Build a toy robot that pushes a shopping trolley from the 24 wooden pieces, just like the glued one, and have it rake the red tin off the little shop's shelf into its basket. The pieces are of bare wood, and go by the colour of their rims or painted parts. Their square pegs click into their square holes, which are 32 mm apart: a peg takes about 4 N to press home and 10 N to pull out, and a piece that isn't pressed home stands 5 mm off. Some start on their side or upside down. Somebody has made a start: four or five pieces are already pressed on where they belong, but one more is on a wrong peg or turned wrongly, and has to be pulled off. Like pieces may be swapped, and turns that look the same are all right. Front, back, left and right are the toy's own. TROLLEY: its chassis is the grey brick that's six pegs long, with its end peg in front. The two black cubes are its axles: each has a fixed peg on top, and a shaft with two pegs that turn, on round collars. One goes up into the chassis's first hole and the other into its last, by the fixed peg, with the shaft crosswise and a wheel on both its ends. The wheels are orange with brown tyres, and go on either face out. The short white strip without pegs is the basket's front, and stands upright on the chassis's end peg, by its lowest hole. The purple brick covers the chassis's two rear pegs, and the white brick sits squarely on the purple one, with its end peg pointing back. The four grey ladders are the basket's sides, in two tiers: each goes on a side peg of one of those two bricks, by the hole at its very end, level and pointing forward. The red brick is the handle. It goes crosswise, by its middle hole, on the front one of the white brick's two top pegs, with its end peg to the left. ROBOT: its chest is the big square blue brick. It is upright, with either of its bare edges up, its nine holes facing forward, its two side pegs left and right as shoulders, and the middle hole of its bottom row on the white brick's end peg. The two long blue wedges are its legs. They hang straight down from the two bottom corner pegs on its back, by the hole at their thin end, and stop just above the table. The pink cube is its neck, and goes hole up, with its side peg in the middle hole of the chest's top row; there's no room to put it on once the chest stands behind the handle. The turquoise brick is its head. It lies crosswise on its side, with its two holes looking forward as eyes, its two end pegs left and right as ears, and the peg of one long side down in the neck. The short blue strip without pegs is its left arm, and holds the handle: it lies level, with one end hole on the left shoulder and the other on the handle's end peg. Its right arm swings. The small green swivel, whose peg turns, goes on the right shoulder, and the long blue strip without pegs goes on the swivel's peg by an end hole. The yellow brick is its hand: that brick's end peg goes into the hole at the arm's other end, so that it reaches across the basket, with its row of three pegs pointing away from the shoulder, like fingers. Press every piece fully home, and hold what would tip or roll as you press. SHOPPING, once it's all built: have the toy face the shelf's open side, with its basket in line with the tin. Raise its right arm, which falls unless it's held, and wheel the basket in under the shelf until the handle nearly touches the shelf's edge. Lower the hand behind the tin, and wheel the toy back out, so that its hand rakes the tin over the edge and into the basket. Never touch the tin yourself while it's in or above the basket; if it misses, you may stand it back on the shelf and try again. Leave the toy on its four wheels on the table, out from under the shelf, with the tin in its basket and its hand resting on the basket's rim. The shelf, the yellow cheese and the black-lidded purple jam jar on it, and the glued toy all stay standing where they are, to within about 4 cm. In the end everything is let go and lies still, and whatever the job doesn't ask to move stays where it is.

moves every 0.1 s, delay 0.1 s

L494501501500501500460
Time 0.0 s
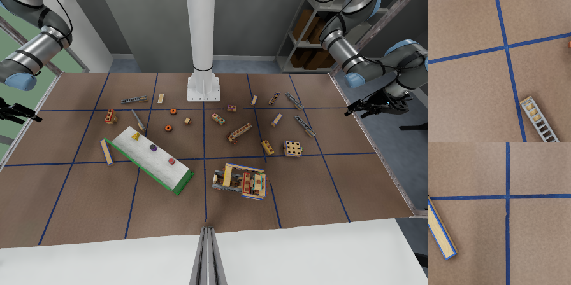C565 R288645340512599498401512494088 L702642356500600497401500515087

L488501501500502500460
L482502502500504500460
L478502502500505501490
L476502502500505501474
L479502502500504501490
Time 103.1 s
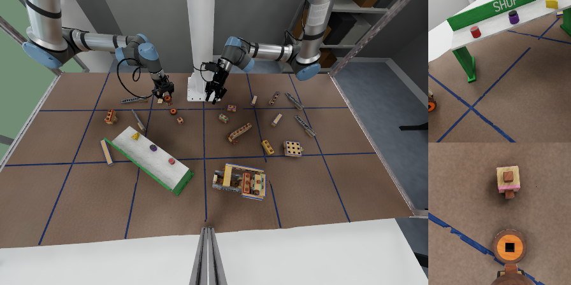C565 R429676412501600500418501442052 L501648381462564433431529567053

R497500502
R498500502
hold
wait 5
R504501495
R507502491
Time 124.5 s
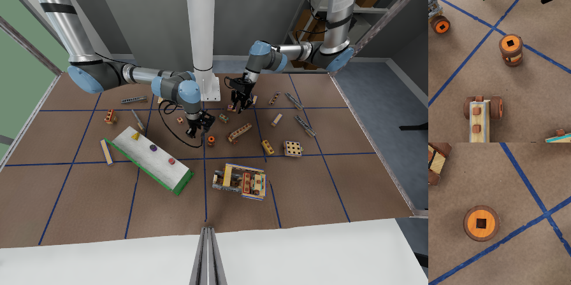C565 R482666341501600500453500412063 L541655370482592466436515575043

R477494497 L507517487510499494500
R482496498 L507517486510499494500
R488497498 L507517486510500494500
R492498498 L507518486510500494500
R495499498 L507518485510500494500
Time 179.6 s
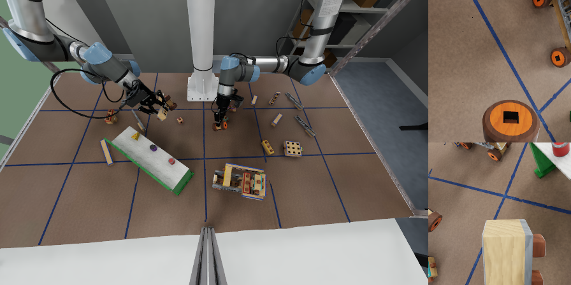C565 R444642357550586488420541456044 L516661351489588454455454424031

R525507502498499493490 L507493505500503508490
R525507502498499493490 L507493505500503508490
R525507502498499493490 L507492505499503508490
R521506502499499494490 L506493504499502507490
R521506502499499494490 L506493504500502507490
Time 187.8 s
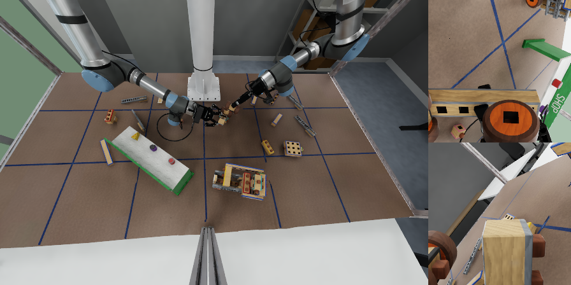C565 R524661361594531483466572440044 L532638367424554465482431430031

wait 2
L496498497
L492495494
L488493492
L487492490
L487492490
L488494490
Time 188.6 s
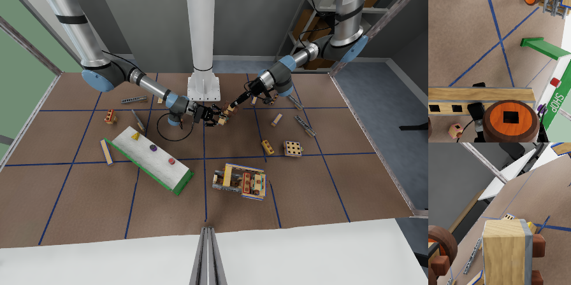C565 R524661361594531483466572440044 L529636365424554465482431430031

L488495490500500499490
L489496490
L490497491
L491497491
L492498492
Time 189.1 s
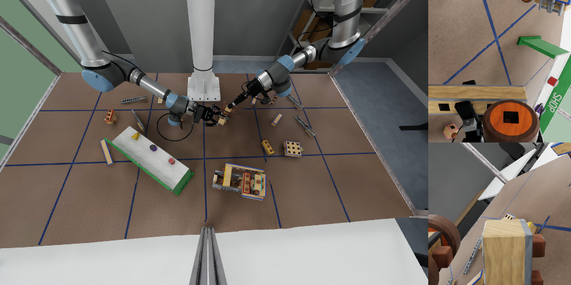C565 R524661361594531483466572440044 L526635363424555465482431430031

L494498493
L495500494
L496501494500501499490
L496502495
L497503495
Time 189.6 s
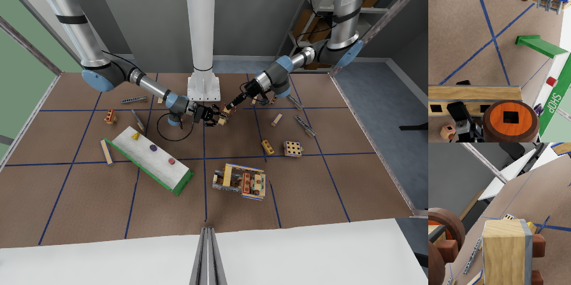C565 R524661361594531483466572440044 L524635361424555466481431430031

L497503495
L498503495
L498502496
L498502496
L498501497
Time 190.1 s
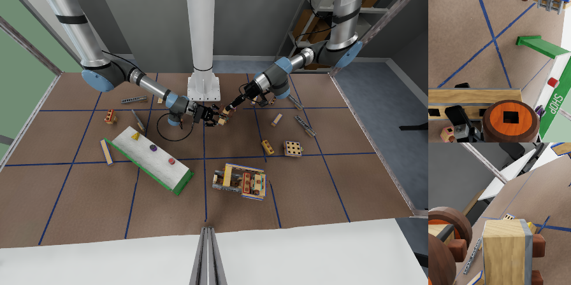C565 R524661361594531483466572440044 L523636360424556466481431430031

L498501497
L498501497
L498502497
L498502496
L498502496
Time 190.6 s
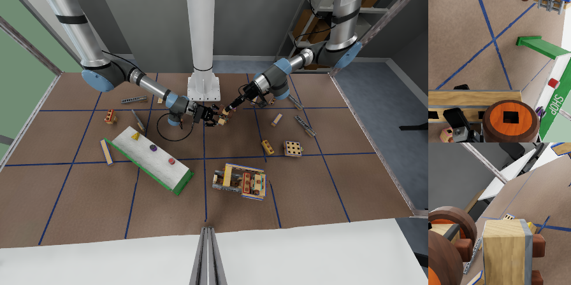C565 R524661361594531483466572440044 L523637359424556466480431430031

L499502496
L499501497
L499501498
hold
hold
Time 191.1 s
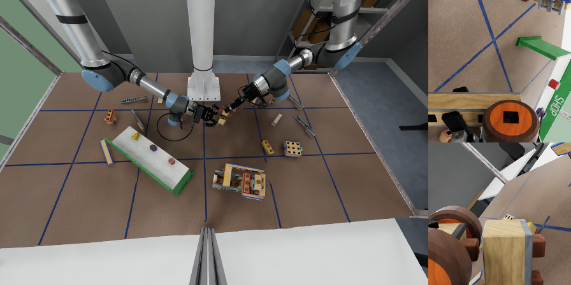C565 R524661361594531483466572440044 L522638358424556466481431430031

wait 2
L499499499
L499499498
L499500498
L499501498
L499502498
L499503498
L499503498
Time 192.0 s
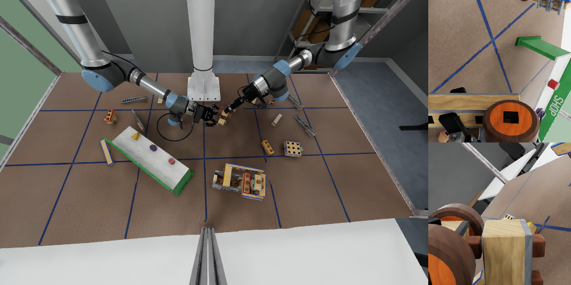C565 R524661361594531483466572440044 L522638357424556466481431430031

L499503498
L499503498
L499503498
L500502498
hold
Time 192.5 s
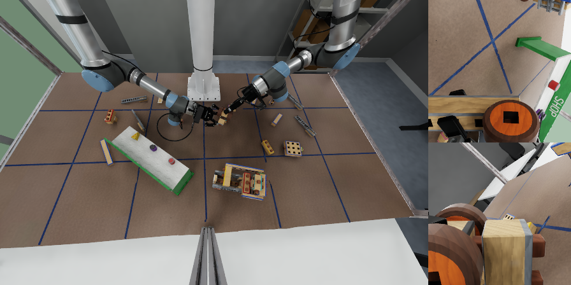C565 R524661361594531483466572440044 L521639357424556466481431430031

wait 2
L500501499
L500502499
L499502498
L499502498
L499503498
L499503498
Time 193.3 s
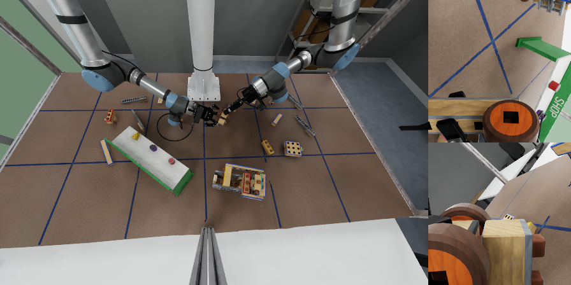C565 R524661361594531483466572440044 L521639356424556466480431430031

L499503498
L498503498
L498503498
L498503497
L499502498
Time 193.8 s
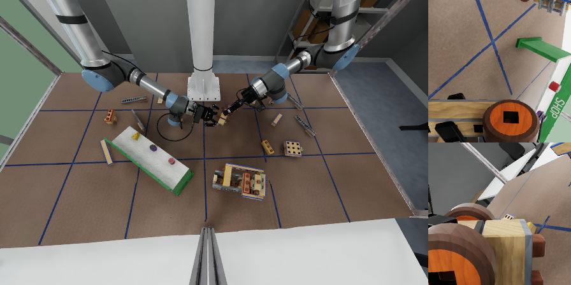C565 R524661361594531483466572440044 L521640355424556466480431430031

L499502499
hold
hold
hold
R501499500499500499514
R501499500499500499510
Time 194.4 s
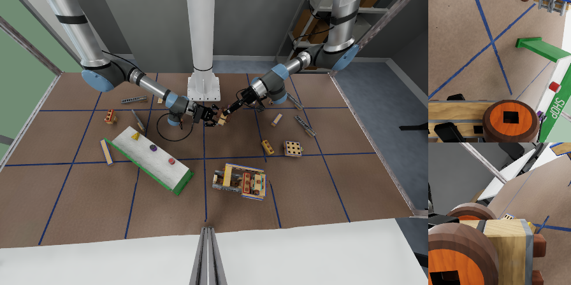C565 R524662361594531483465572440044 L520640355424555466481431431031

R501499500499500499510
R501499500500500499510
R501499501500500500510
hold
R500502501
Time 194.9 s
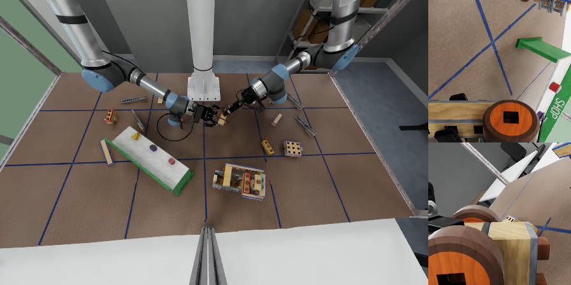C565 R524661361594530483466572439054 L520641355424556466480431430031

hold
hold
hold
hold
hold
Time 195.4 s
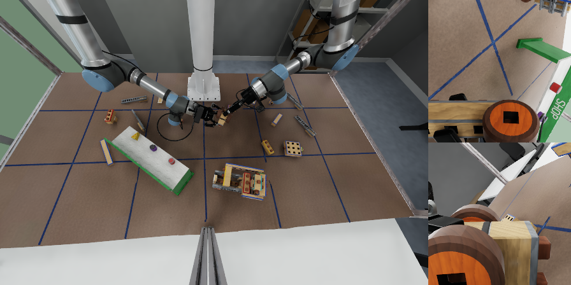C565 R524661361594531483466572439054 L521641355424556466480431430031

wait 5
R494498500
R488496501
R483494502
R480493503
R478493503501501501500
R477493503501501502500
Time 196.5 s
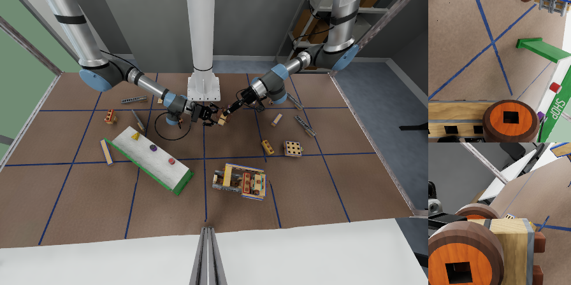C565 R520660362594531483466572439054 L520641355424556466481431430031

R476493503501502503500
R476493503501502504500
R478494503501502503500
R479496504502502505493
R479497506502503506493
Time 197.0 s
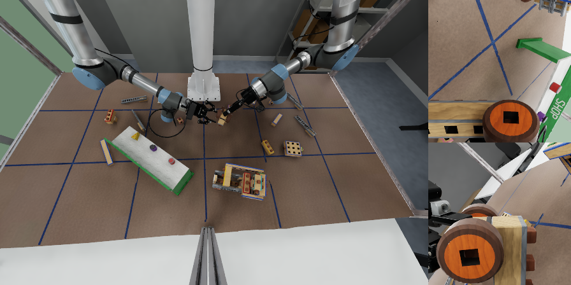C565 R513658364592534482462571441054 L520641355424556466481431430031

R479499508503503507493
R478499509503503507490
R478500511504503508500
R478501512504503508500
R478501512504503508500
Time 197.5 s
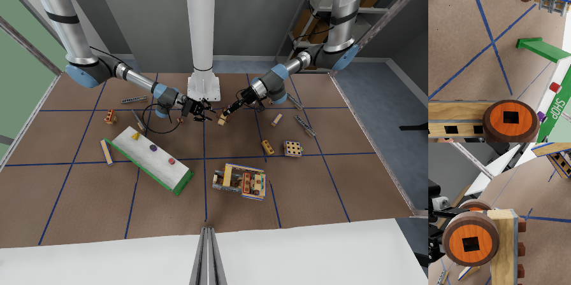C565 R507658366589541481456570444046 L520641355424556466481431430031

R483501510503503506500
R483501510503503506500
R483502511503503506500
R482502512503503507500
R481502513503503507500
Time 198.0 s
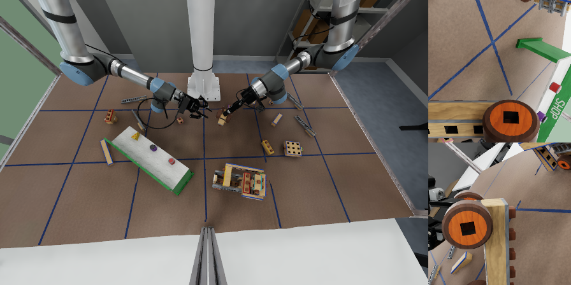C565 R501658370586548480450569448044 L520641355424556466481431430031

R480503514504503508500
R480503514504503508500
R479503514504503508500
R481503513503503507500
R481503513503503507500
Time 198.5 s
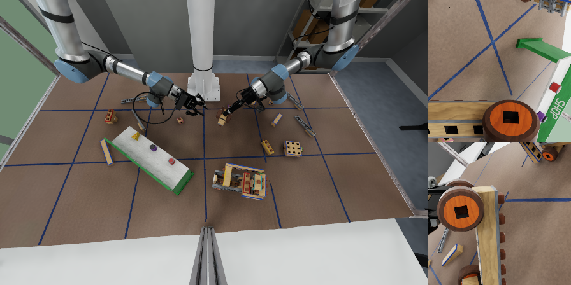C565 R496659374581555480443567453044 L520641355424556466481431430031

R482503513503503506500
R481503514503503507500
R481503514503503507500
R480504515503503507500
R480504515503503507500
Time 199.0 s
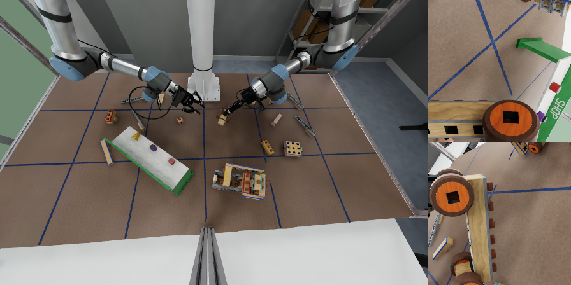C565 R490660378576561479437564456044 L520641355424556466481431430031

R480504515503503507500
R481504514503503507500
R481504514503503507500
R481504514503503507500
R481504515503503507500
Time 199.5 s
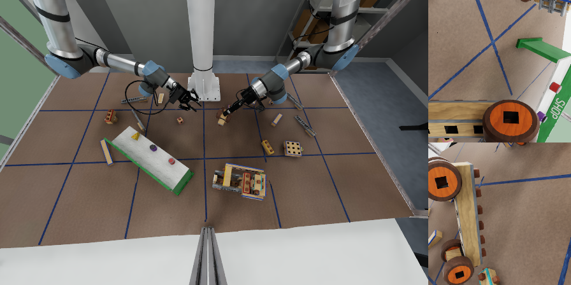C565 R484661383571567479431561460044 L520641355424556466481431430031

R481504515503503507500
R481504515503503507500
R481504515504503507500
R480504515504503507500
R481504515503503506500
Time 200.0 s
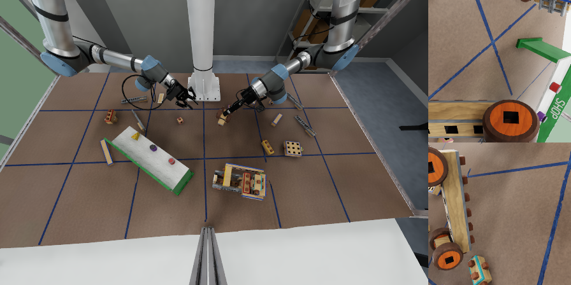C565 R479662387566573479426557465044 L520641355424556466481431430031

R481504515503503506500
R481504515503503506500
R481504515503503506500
R481504515503503506500
R481504515503503506500
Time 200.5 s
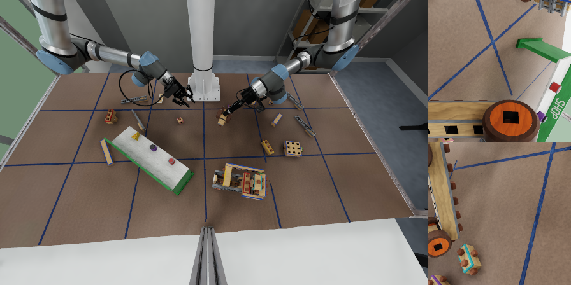C565 R473664392560577480421553469044 L520641355424556466481431430031

R481504515503502507500
R480504516503502507500
R481504515503502506500
R481504515503502506500
R481504515503503506500
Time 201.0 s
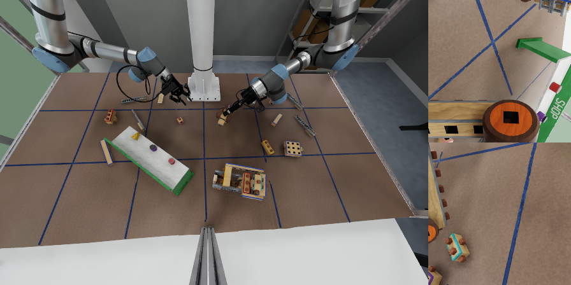C565 R467665396555582481417549472044 L520641355424556466481431430031

R481504515503503506500
R481505515503503506500
R481505515502503506500
R481505515502503507500
R481504516502502507500
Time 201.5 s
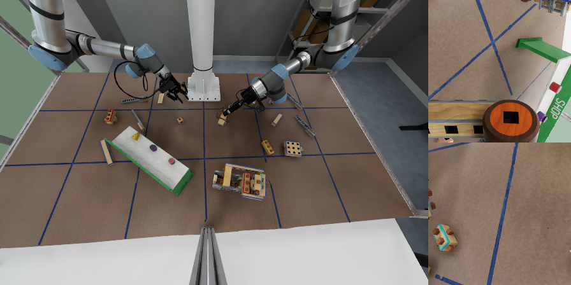C565 R462666401549585482414545476044 L520641355424556466481431430031

R482504515503502506500
R481504515503502506500
R481504515503502506500
R481504515503503506500
R481504515503503506500
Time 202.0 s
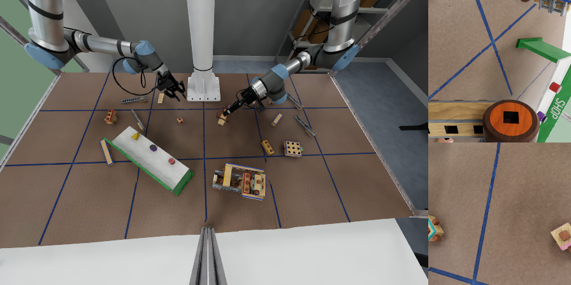C565 R456667406543589484411540480044 L520641355424556466481431430031

R481504515502503506500
R480505516502503506500
R480505516502502506500
R481504515502502506500
R482504515503502505500
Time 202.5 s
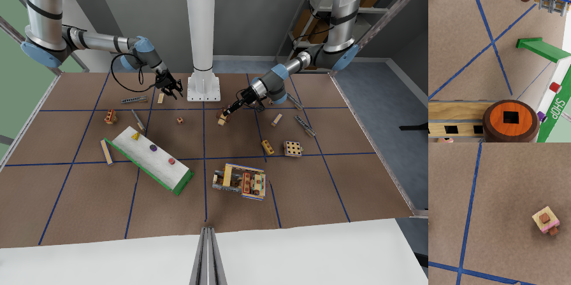C565 R450669411537592485408535483044 L520641355424556466481431430031

R482504515503502505500
R481504515503502505500
R481504515503502506500
R480504515502502506500
R480505516502502506500
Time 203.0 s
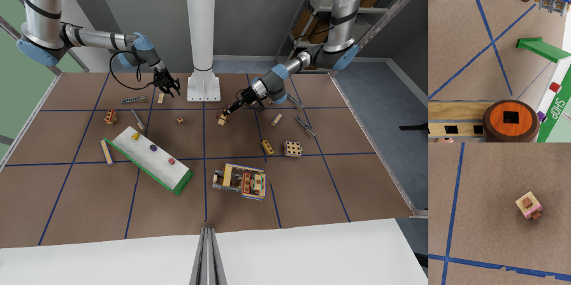C565 R444670416531594488405530486044 L520641355424556466481431430031

R480505516502503506500
R482504515502502505500
R482504515502502505500
R482504515502502505500
R481504515502502505500
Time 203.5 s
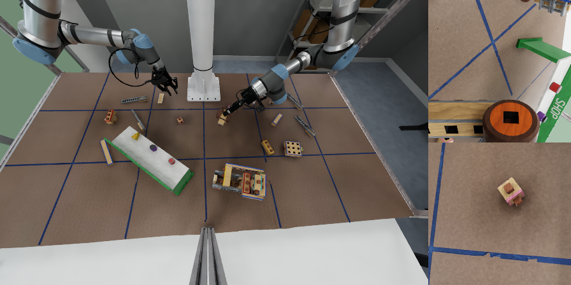C565 R440671420526596489404525489044 L520641355424556466480431430031

R481504515502502505500
R480504515503502505500
R480504515503502505500
R480504516503503506500
R481504515502502505500
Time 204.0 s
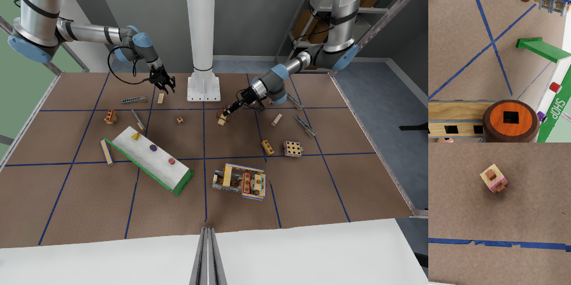C565 R434673425521597491402521492044 L520641355424556466480431430031

R482504515502502505500
R482504515502502505500
R481504515502502505500
R481504515502502505500
R480504515502502505500
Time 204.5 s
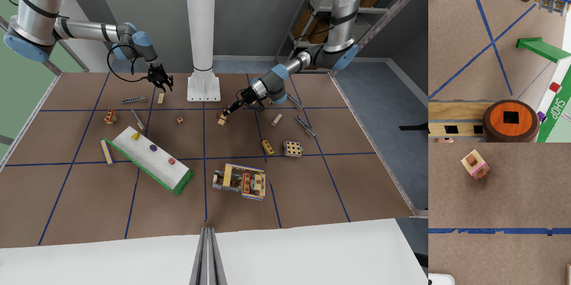C565 R428674429516598493401516494044 L520641355424556466480431430031

R480504515502502505500
R480504516502502505500
R481504515502502504500
R481504515502502504500
R481504515502502504500
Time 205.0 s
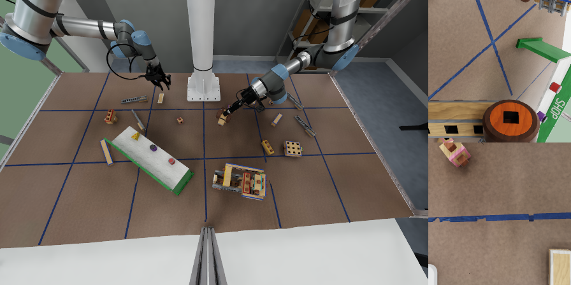C565 R423675434511599495401511497044 L520641355424556466480431430031

R481504515502502504500
R481503514502501504500
R482503514501501504500
R483503513501501504500
R484503512501501504500
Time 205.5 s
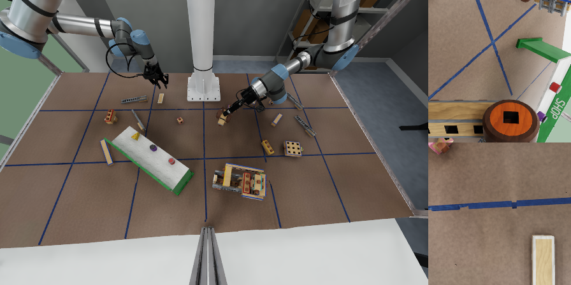C565 R417676439507600497400507498044 L520641355424556466480431430031

R485503511501501503500
R487502510501501503500
R489502508
R490501507
R491501506501501502500
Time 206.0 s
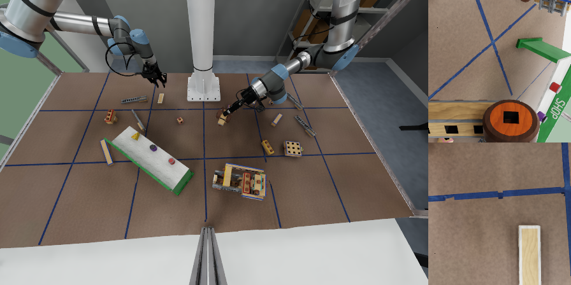C565 R413677442504600498400504499044 L520641355424556466480431430031

R492501506
R493501506
R493501506
R493501505
R494501504500501501500
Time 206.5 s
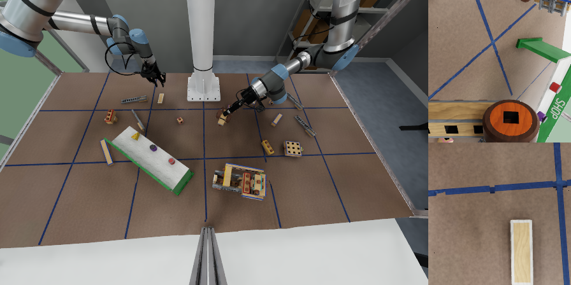C565 R411677444503600499400503500044 L520641355424556466480431430031

R495501504
R495501503
R496501503
R496501503
R496500503500500501500
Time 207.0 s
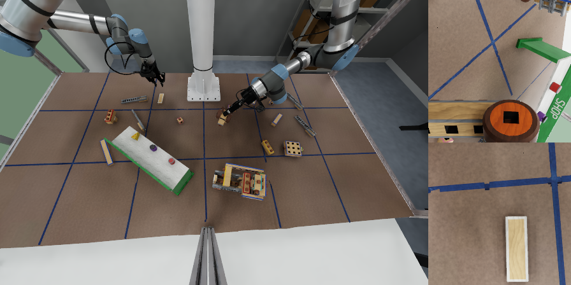C565 R410678445502600499400502501044 L520641355424556466480431430031

R496500502
R496500502
R496500502
R496500502
R497500502501500501500
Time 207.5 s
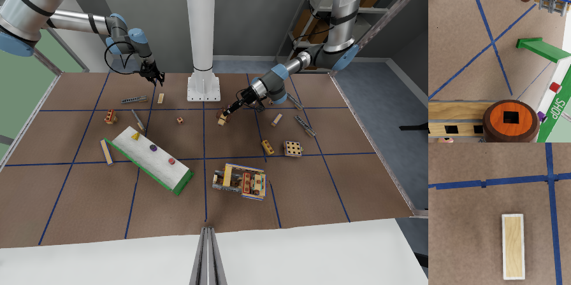C565 R408678446501600500400501501044 L520641355424556466480431430031

R497500502
R497500502
R497501502
R497501501
hold
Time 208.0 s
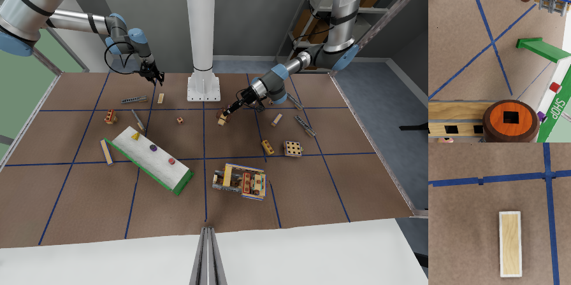C565 R408678446501600500400501501044 L520641355424556466480431430031

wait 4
R500503494
R500507489
R500509484
R501511481
R501512480
R501512480
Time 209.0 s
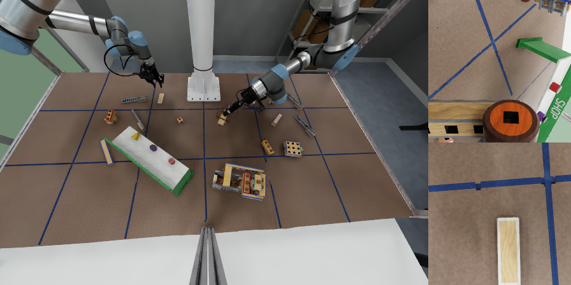C565 R407680443501600500400501501044 L520641355424556466480431430031

R501512479
R501512479
R501513478
R501513478
R501513478
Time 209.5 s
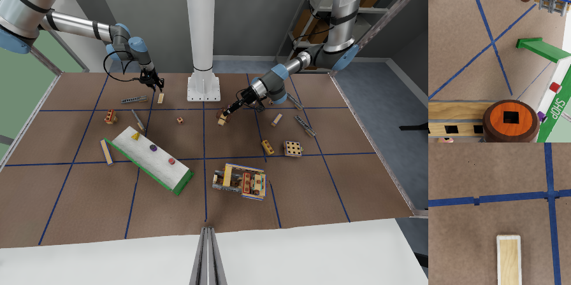C565 R407684437501600500400501501044 L520641355424556466481431430031

R501512478
R501510482
R501512485
R501513487
R501515489
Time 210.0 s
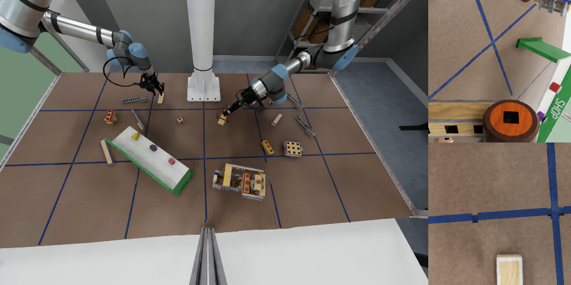C565 R407688431501600500400501501044 L520641355424556466481431430031

R501515490
R501515491
R501514492499500500500
R501512492
R501511494
